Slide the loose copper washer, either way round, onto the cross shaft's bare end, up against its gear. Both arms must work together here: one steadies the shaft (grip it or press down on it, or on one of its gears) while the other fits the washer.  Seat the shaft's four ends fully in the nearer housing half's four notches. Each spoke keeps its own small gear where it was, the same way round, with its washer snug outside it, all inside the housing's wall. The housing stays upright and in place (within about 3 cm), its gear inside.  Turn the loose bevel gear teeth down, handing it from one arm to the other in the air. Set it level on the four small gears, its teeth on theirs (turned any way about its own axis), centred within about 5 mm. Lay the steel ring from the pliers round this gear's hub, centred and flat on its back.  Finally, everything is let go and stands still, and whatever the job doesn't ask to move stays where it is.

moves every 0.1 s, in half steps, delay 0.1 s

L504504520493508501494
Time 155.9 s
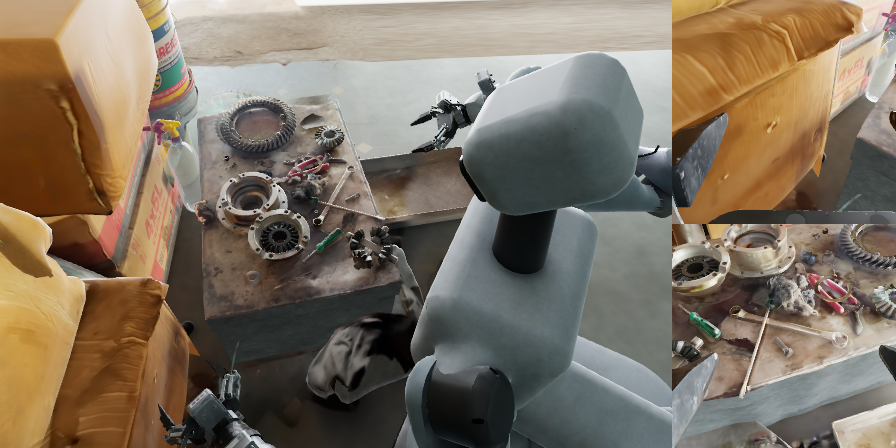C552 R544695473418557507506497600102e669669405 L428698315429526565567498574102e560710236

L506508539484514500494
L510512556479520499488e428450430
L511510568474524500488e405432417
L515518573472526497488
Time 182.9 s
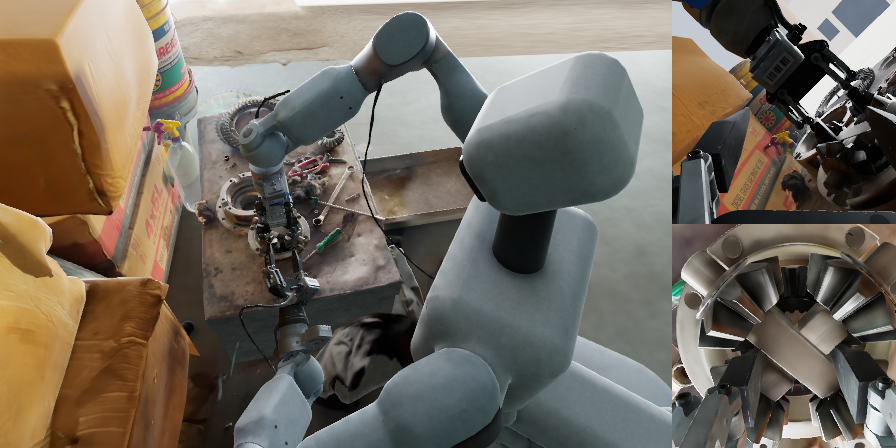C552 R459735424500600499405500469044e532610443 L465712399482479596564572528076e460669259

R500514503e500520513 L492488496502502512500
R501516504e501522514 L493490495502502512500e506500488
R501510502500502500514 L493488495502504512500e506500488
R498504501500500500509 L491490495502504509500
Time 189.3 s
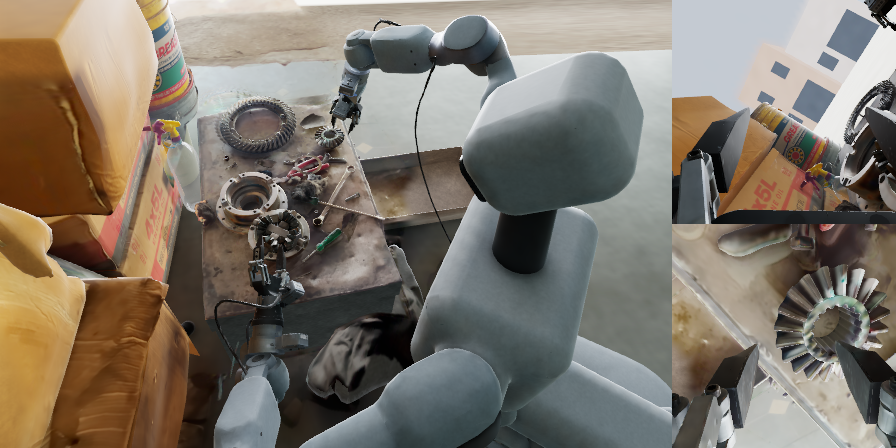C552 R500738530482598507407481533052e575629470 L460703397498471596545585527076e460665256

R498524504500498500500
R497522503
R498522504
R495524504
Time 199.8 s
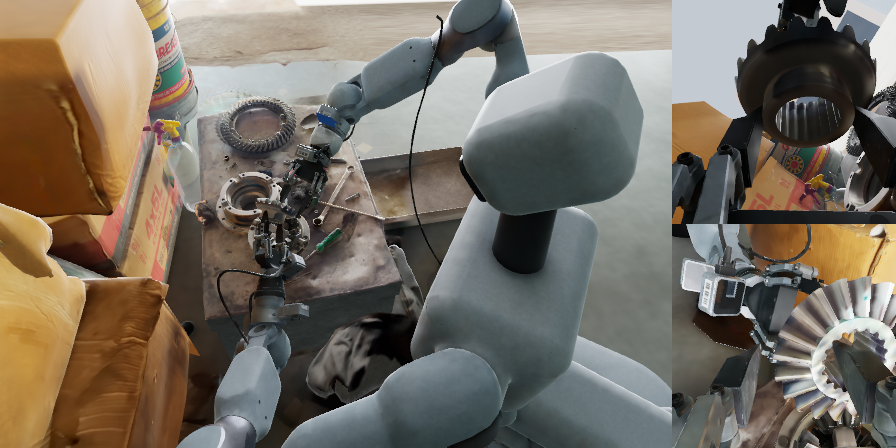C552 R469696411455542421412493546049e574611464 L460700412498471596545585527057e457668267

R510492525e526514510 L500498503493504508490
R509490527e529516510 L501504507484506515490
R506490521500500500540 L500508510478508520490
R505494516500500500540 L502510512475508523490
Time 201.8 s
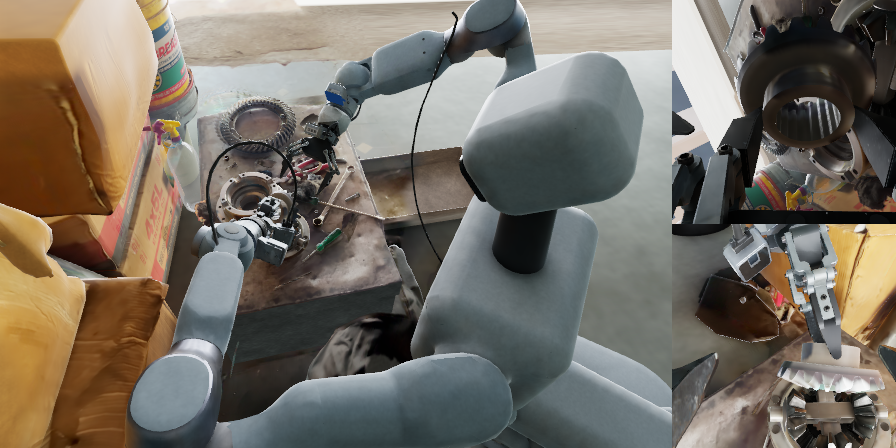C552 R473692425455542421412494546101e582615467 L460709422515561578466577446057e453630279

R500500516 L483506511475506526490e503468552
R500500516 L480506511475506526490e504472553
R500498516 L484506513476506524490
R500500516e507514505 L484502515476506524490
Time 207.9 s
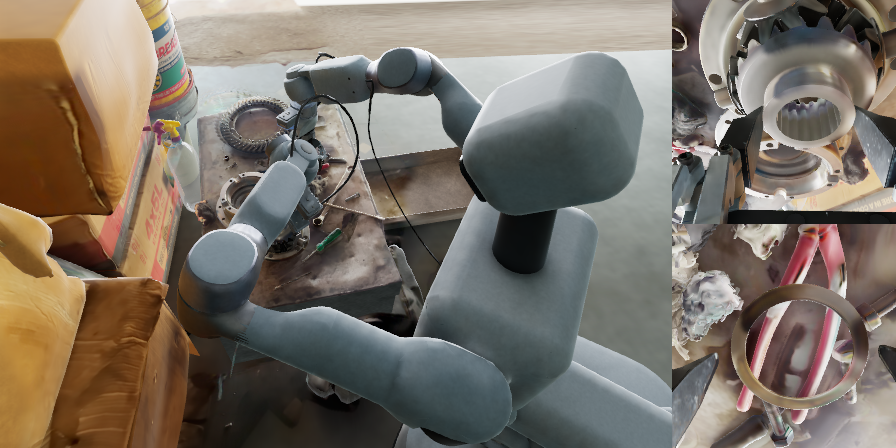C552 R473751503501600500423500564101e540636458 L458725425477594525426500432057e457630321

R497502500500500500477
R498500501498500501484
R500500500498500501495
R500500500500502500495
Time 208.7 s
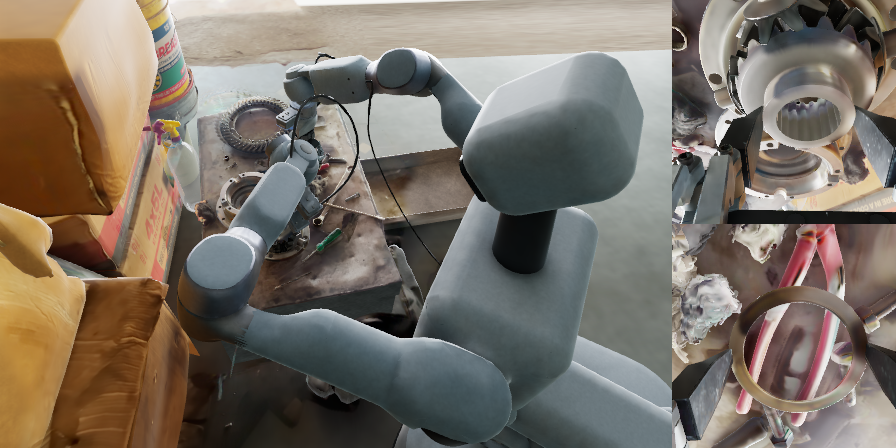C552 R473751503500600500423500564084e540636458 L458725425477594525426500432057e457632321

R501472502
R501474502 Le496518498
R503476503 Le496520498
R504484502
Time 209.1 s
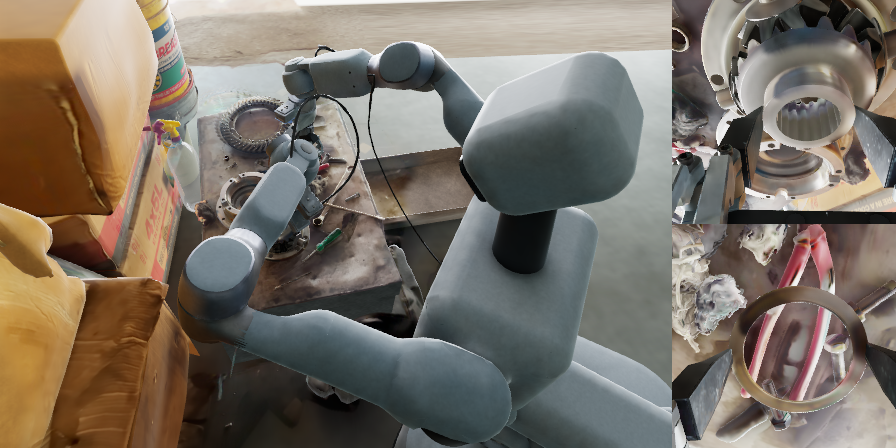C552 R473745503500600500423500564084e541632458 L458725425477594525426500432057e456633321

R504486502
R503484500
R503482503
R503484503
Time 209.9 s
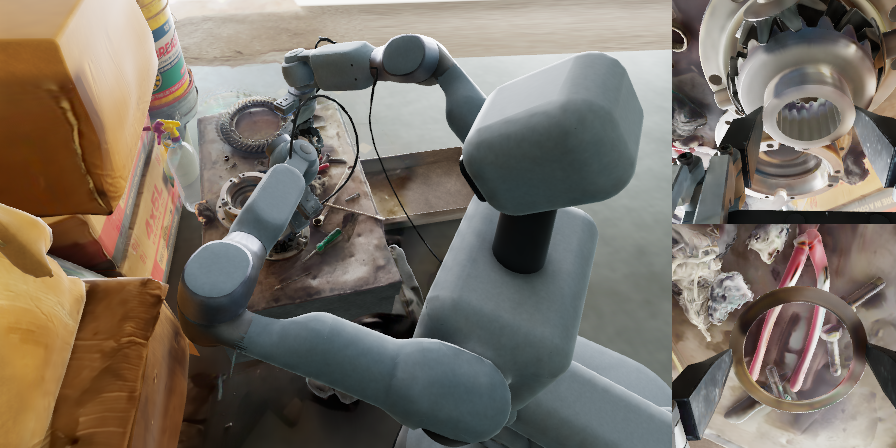C552 R473740503500600500423500564084e542629458 L458725425477594525426500432057e456635320

R501488502
R503490500
R503488503
R503488503
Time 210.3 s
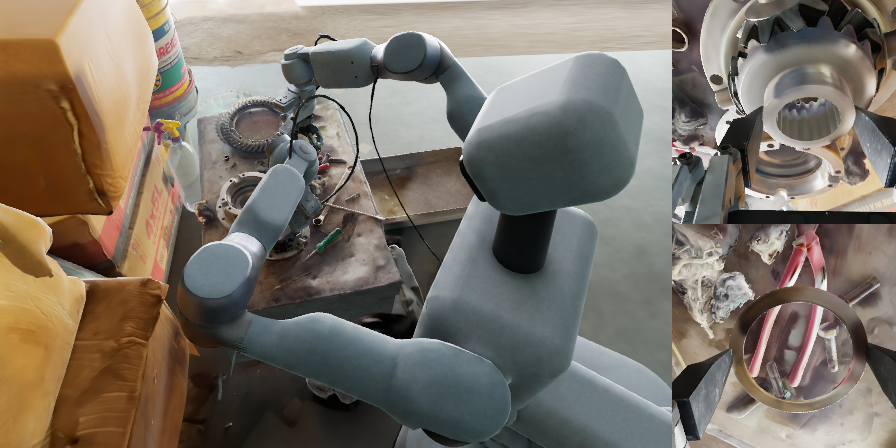C552 R473737503500600500423500564084e543627458 L458725425477594525426500432057e456635320

R503492503
R503492503
R504490502
R503488503e495486494
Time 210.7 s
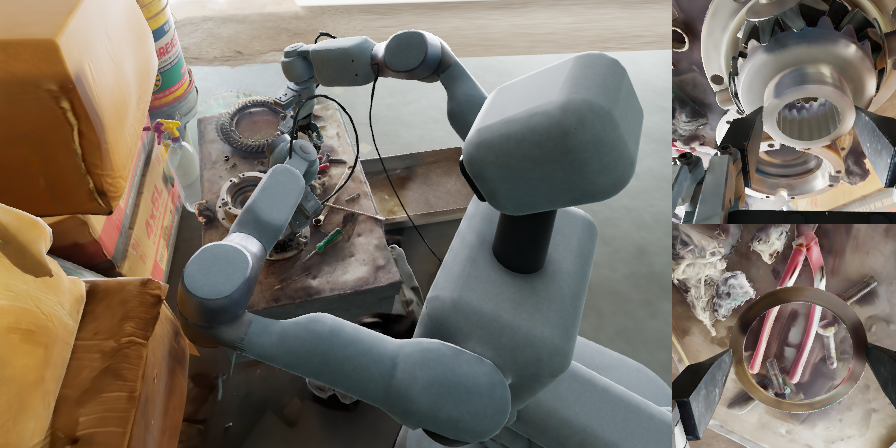C552 R473736503500600500423500564084e543626458 L458725425477594525426500432057e456635320

R503490503e495488494
R501490504
R498490501
R500494500
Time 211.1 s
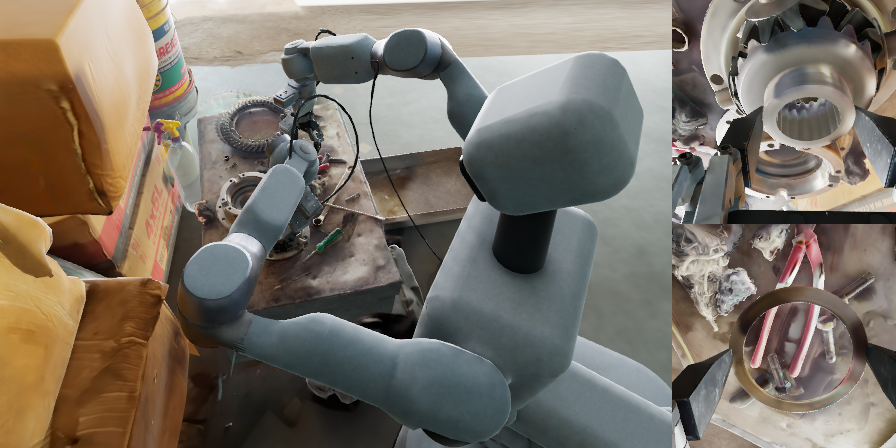C552 R473734503500600500423500564084e542625457 L458725425477594525426500432057e456635320

hold
hold
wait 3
L500500500499500498519
L500500500499500498519
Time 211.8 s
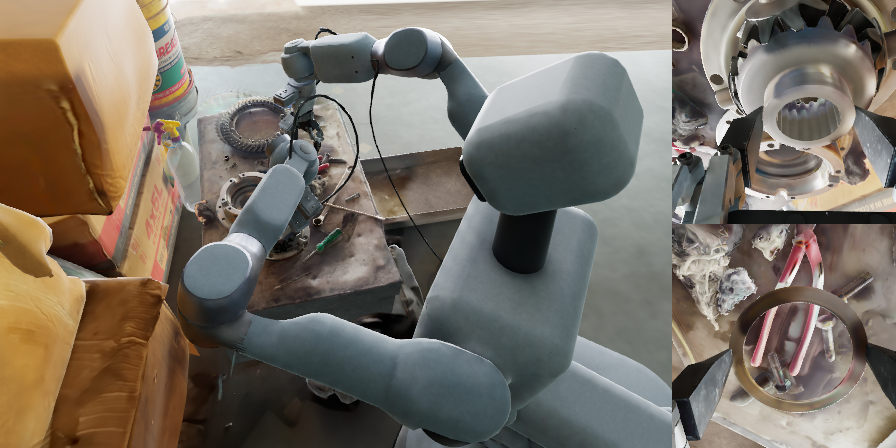C552 R473733503500600500423500564084e543624457 L458725425477594525426500432058e456635320

L500500500500500500516
L503510495497500500505
L503508495
L502506496
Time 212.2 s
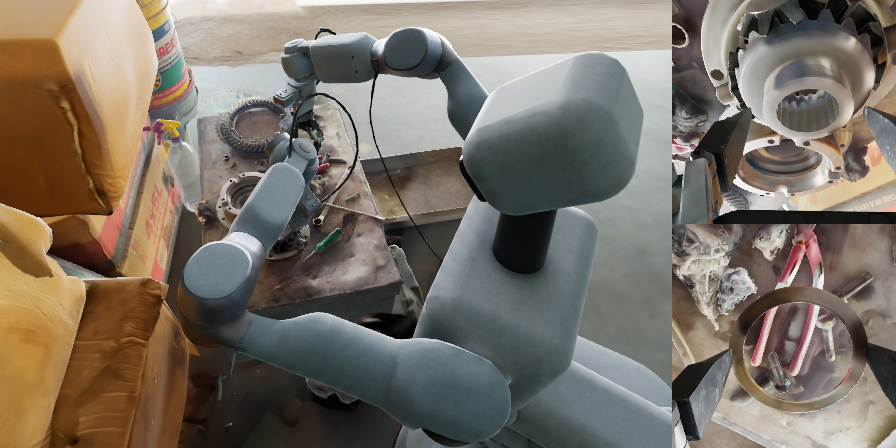C552 R473733503500600500423500564084e543624457 L458724425477594525426500432074e456635320

L499504498
L499480498
L500458500
L499426480
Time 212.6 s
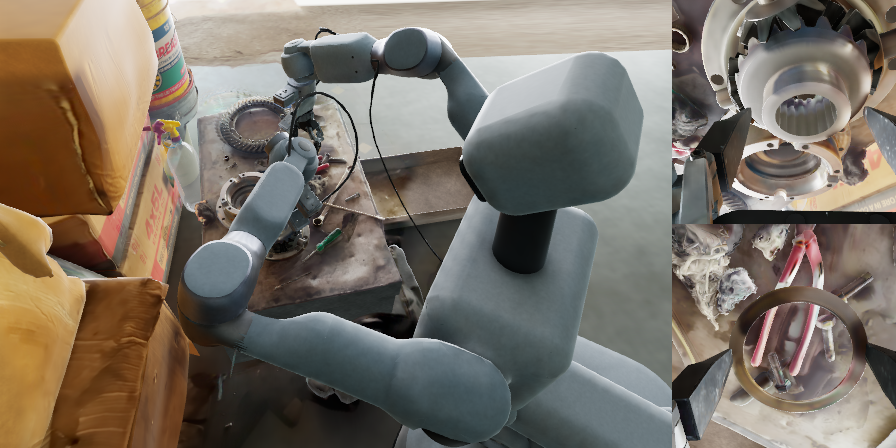C552 R473733503500600500423500564084e543624457 L458723425477594524426500432074e456634319

L503410456
L507410432
L513420417
L514426409
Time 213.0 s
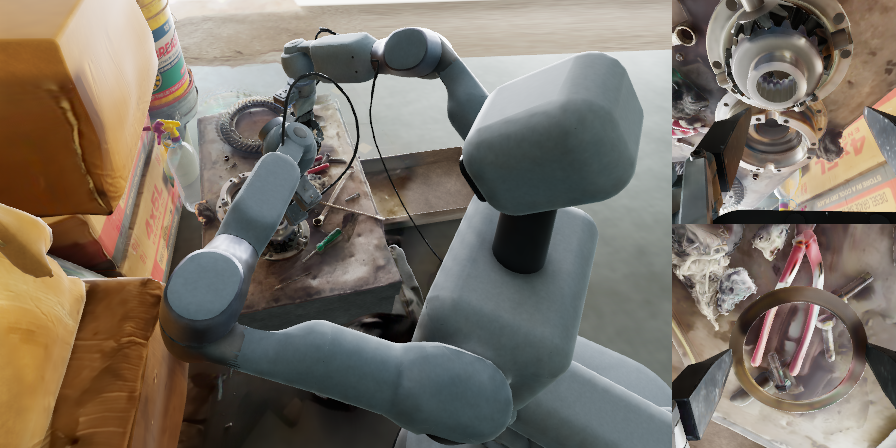C552 R473733503500600500423500564084e543624457 L458707413477594524427500432074e455624308

L515426411e516430405
L512426413e524426406
L506428413
L507446432
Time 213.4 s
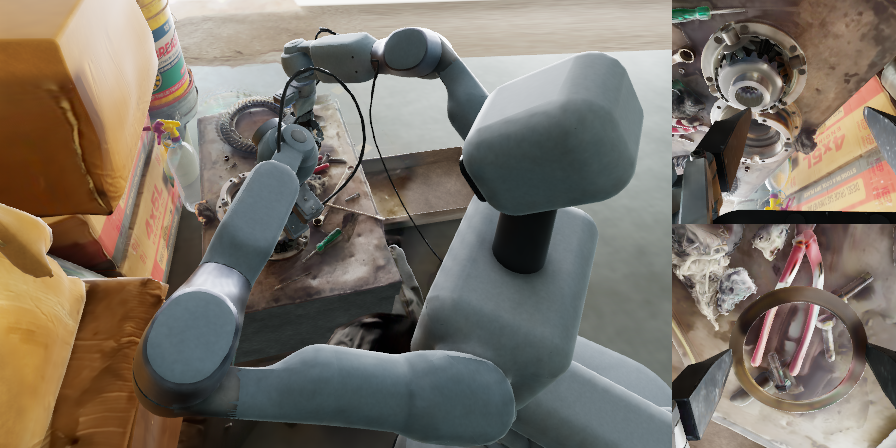C552 R473733503500600500423500564084e543624457 L461692395478594524427500432074e457613290

L508460452
L505480475e520468471
L502492493e514472489
hold
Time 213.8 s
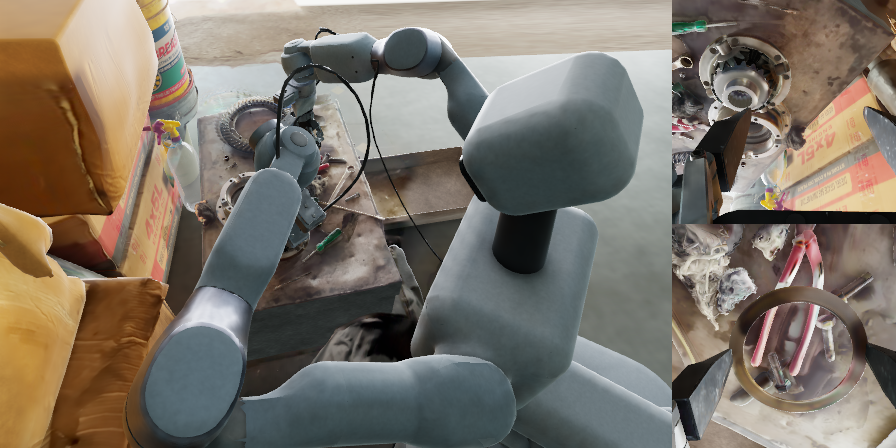C552 R473733503500600500423500564084e543624457 L462685386477594525427500432074e461608280

hold
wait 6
R488496482498496501500e496494495
R455484431497488503500e487476484
R418468363495476507500e475452466
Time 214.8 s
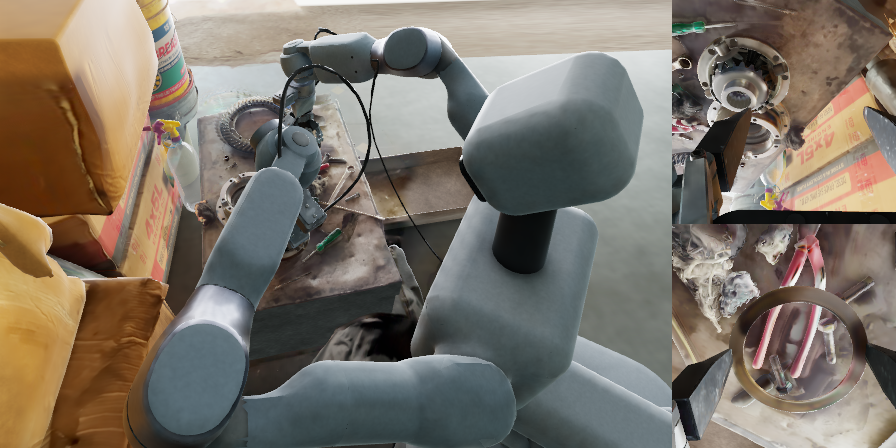C552 R472733500500600500422501563084e542622456 L462685386477594524426500432074e461607280

R403452303495464507500e470428450
R422446270495458504500e473416437
R453450260498456501500e476412429
R492460277503458497500e484416426
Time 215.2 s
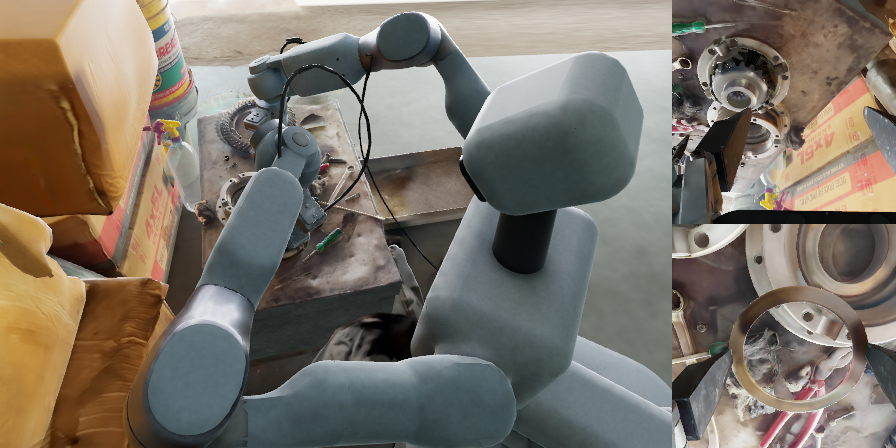C552 R454723461497600497409498542084e536609446 L462685386477594525426500432074e461607280

R520470309503462495500e490426431
R533482360503470495500e496444444
R527492419503484497500e500466464
R513500469502494499500e500488487
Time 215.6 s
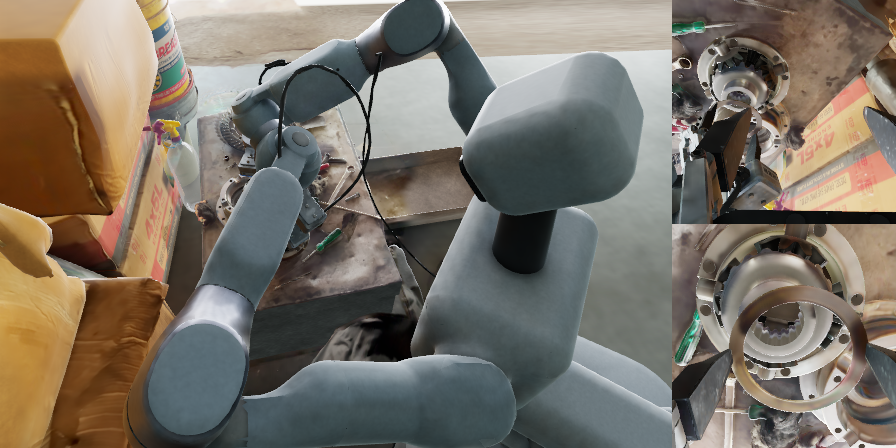C552 R457717427500600500402500519084e534596433 L462685386477594525426500432074e461607280

R504500492
hold
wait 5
R500508500
R502516499
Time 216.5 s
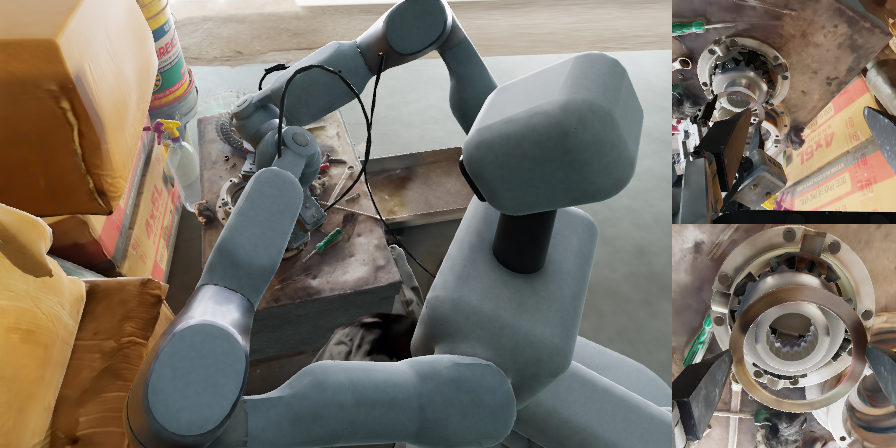C552 R458717425500600501401500517084e534594432 L462685386477594525426500432074e461607280

R504514499
R504514499e503522526
R503516500e505526532
R505516493
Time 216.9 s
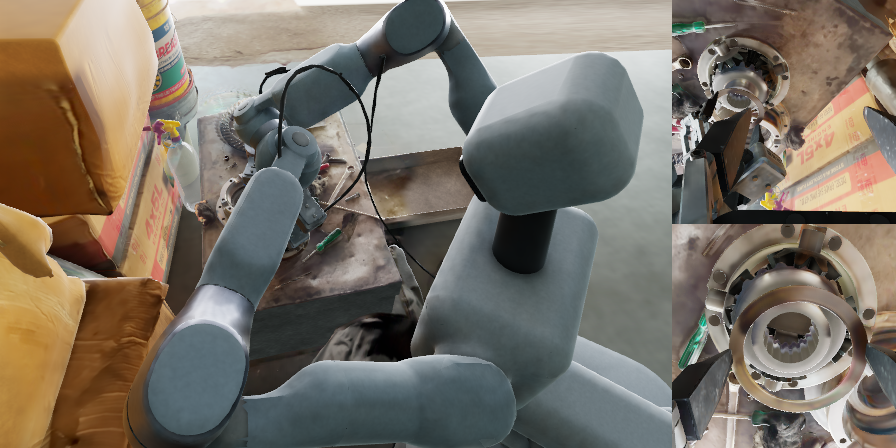C552 R458720425500600501402499517084e534596434 L462685386477594525426500432074e461607280

R503514495
R500512500
R502514499e499520518
R502512499e502522522
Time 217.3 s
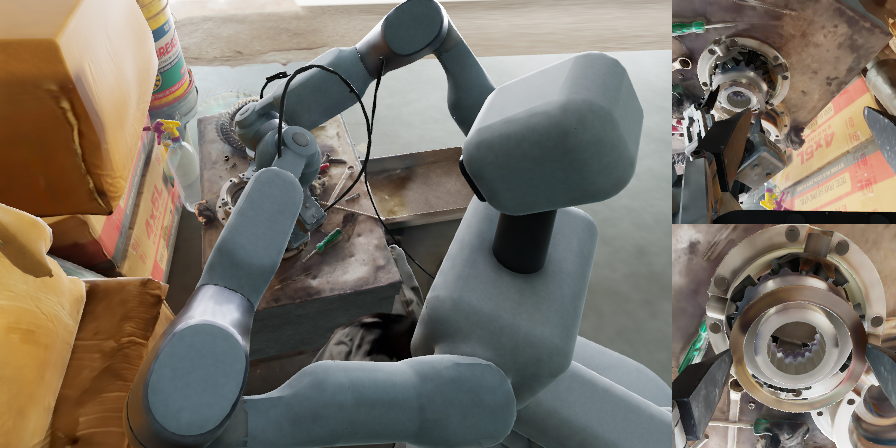C552 R458722425500600501401500517084e534599436 L462685386477594525426500432074e461607280

R503512495
R502510496
R500512500
R500512500
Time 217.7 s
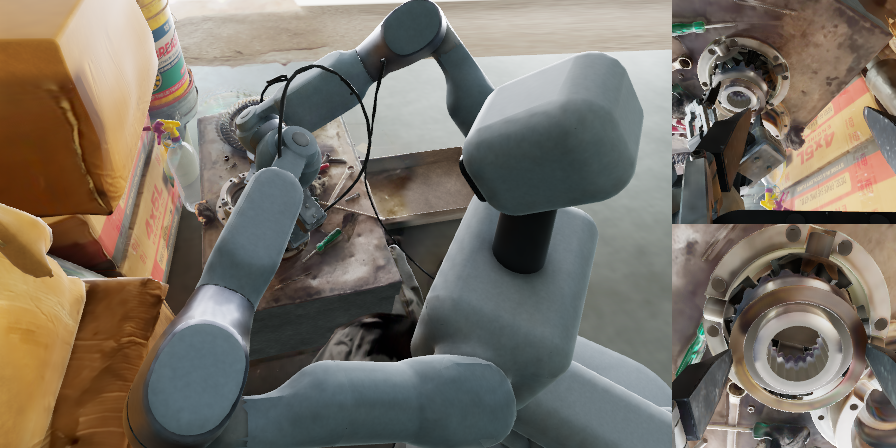C552 R459724424500600500401500517084e534602439 L462685386477594525426500432074e461607280

R501510502e501518514
R500508503e501520517
R502510496
R500510497
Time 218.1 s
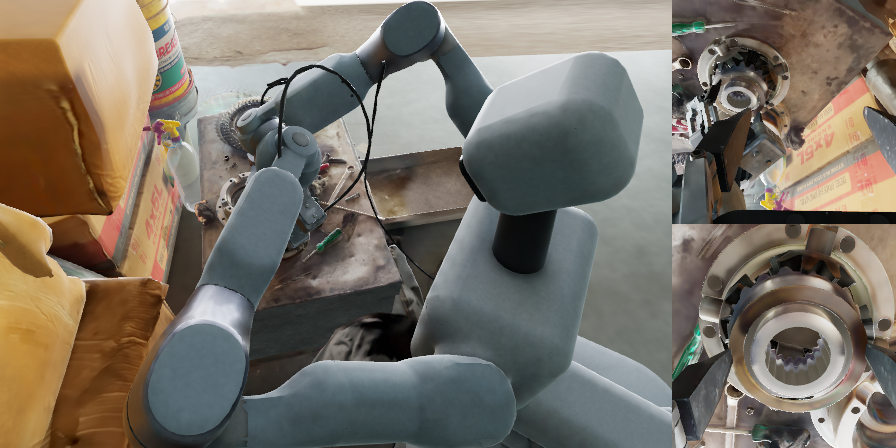C552 R459726424500600501401500517084e534604441 L462685386477594525426500432074e461607280

R500512500
R500510500
R500504503
R500502503e501510507
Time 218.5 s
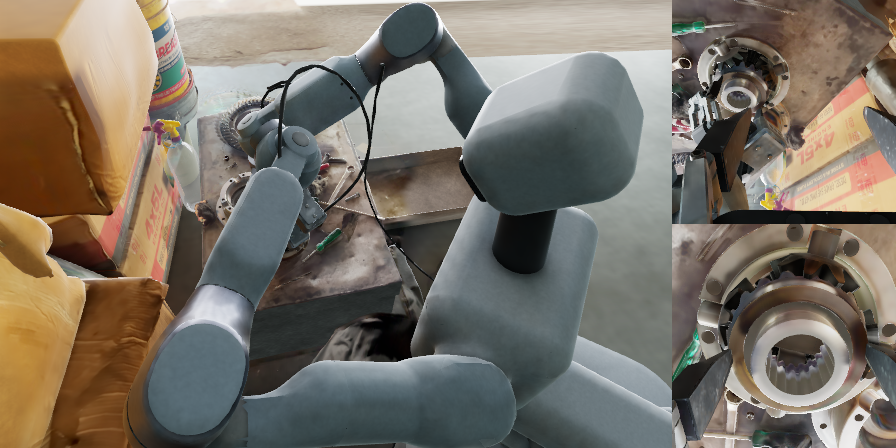C552 R459727424500600500401500517084e534605441 L462685386477594525426500432074e461607280

Re501508507
hold
hold
hold
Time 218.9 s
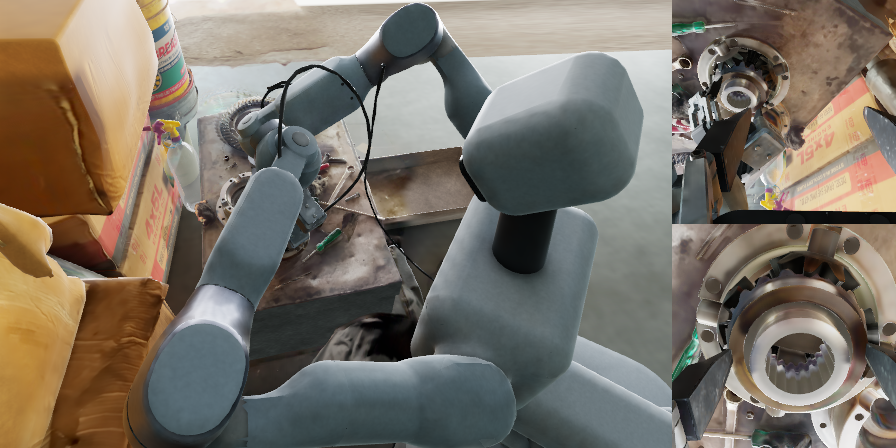C552 R459727424500600500401500517084e534606442 L462685386477594525426500432074e461607280

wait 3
R499500498500500500516
R500500500500500500516
R500500500500500500511
hold
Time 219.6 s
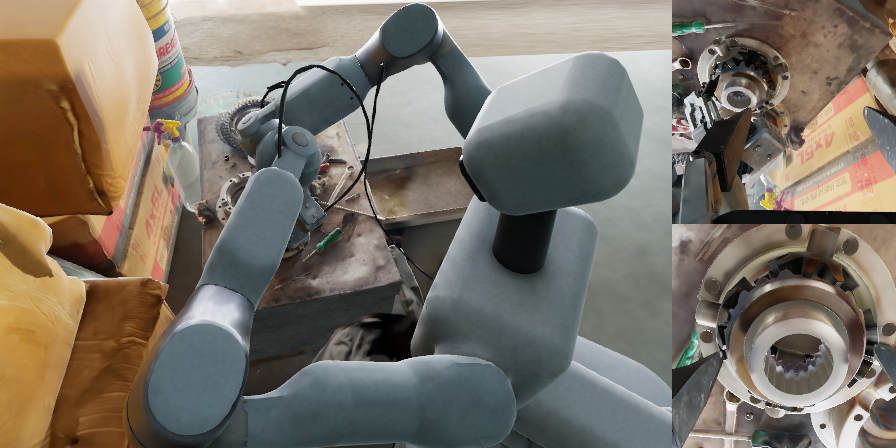C552 R459727424500600500402500517097e534606442 L462685386477594525426500432074e461607280

hold
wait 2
R500490500
R500480500
R498474501
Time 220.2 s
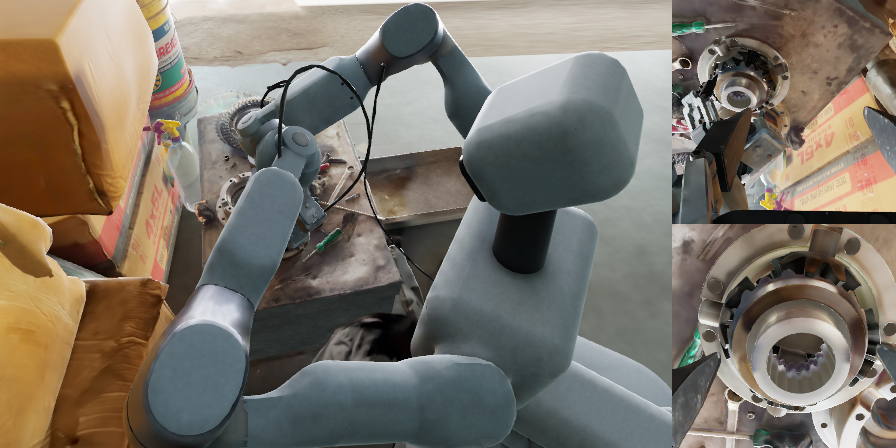C552 R459727424500600500401500517099e534605442 L462685386477594525426500432074e461607280

R498474501
R500474500
R499472498
R499472498
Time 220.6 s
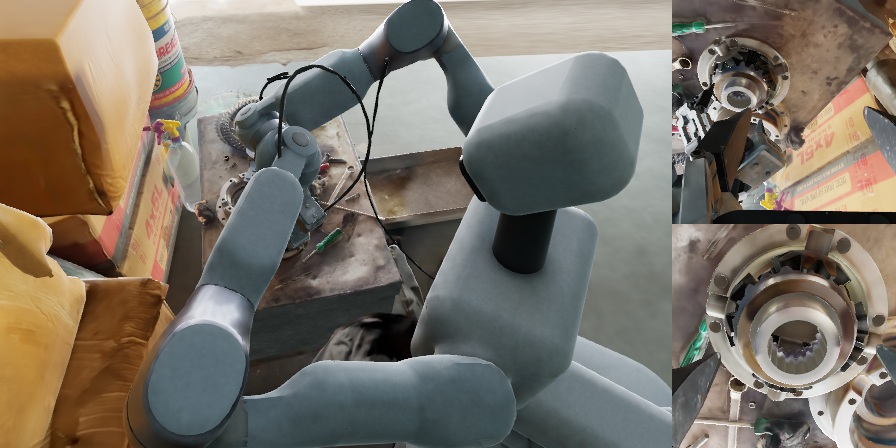C552 R459722424500600501401500517099e536603442 L462685386477594525426500432074e461607280

R499474498
R499474498e509496505
R499472498e511498507
R497472500
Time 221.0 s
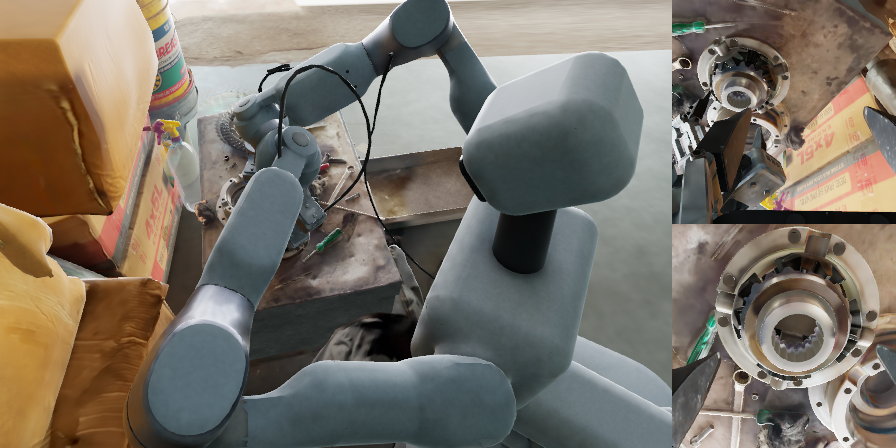C552 R459717424501600500401500517099e538601442 L462685386477594525426500432074e461607280

R497474503
R497484503
R498492501
hold
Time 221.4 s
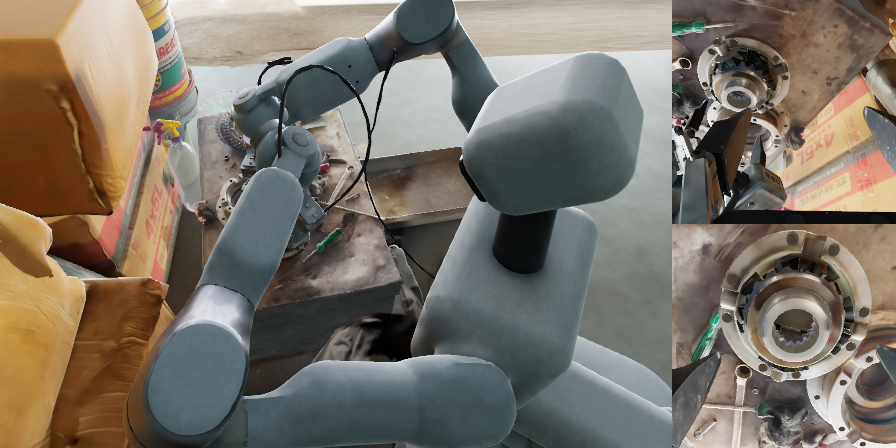C552 R459713424500600500401500517099e539600442 L462685386477594525426500432074e461607280

hold
hold
hold
hold
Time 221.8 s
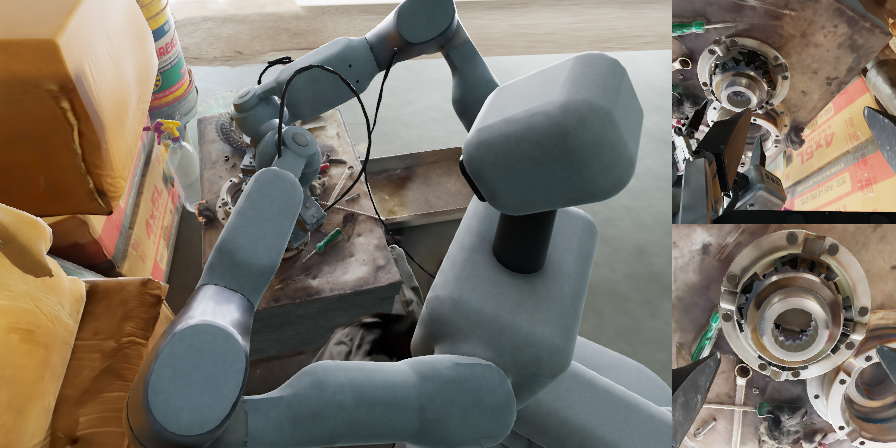C552 R459713424500600500402500517099e539600442 L462685386477594525426500432074e461607280

hold
hold
hold
hold
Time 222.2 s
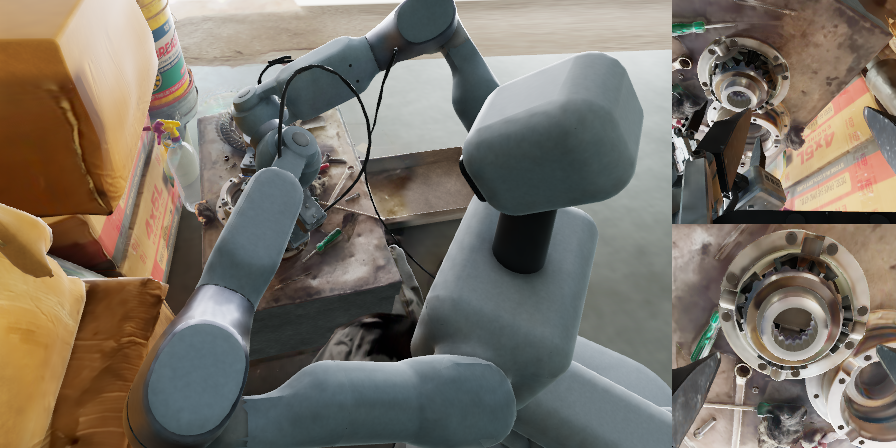C552 R459712424500600500402500517099e539600442 L462685386477594524426500432074e461607280

hold
hold
hold
hold
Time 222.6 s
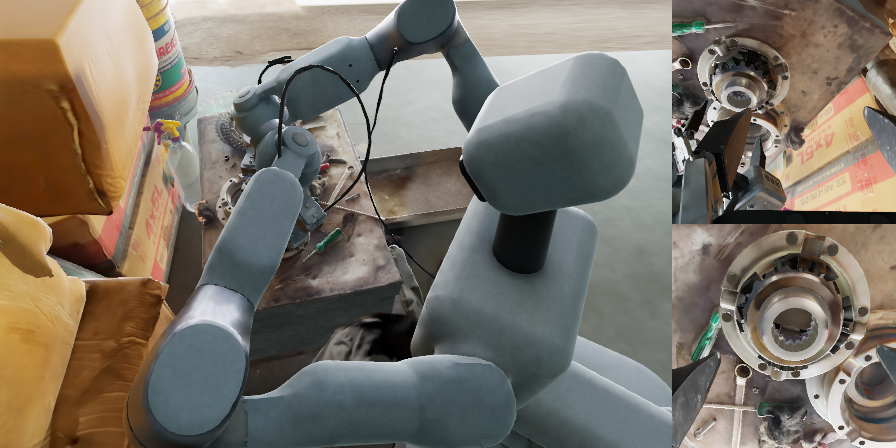C552 R459712424500600500402500517099e539600442 L462685386477594524426500432074e461607280

done
